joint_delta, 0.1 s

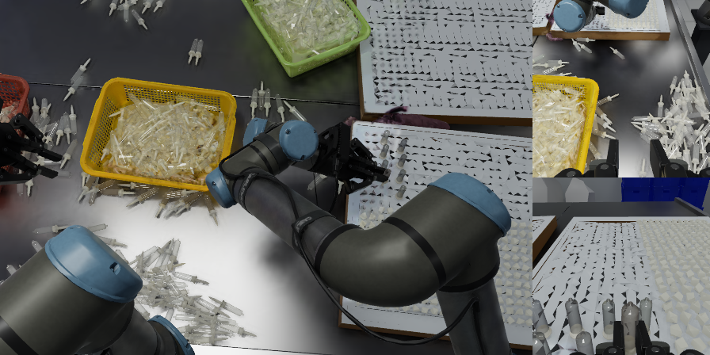R joints -48 -127 -87 -112 48 156, 555 -216 100, -3 -92 -40, -100 3 0, 12. L joints -38 -95 -90 -123 63 150, 420 422 319, 0 -72 -69, -100 0 1, 29. Camera -24 -5 1273, 43 3 -90, 8 -100 0

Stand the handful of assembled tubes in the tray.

R500493495510499500488 L500500500500500500501
